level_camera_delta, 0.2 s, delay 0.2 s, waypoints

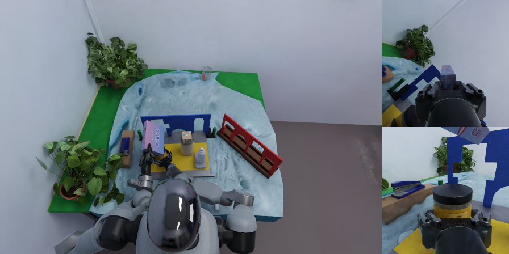R -203 1327 677, -53 26 81, 84 0 54, 84. L -230 1101 597, -5 0 100, 65 -76 3, 32. Camera 1397, 1 84 55, 100 -1 0

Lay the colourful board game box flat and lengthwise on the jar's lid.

R496500498500499500518 L498532500502499451468
